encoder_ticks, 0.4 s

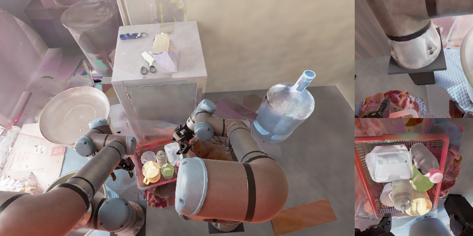R joints 81 -94 134 -109 -62 -112, 321 -15 281, -23 52 -82, -97 -20 15, 88. L joints 81 -99 139 -96 -108 0, 178 251 264, -57 -22 -79, -3 97 -25, 88. Camera -101 -24 1202, 55 -1 -83, -5 -100 -2
2969,978,3570,806,1340,769,88,2974,921,3633,960,823,2052,88

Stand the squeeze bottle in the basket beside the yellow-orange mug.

2780,1003,3494,1112,1344,473,88,2974,921,3633,960,823,2052,88
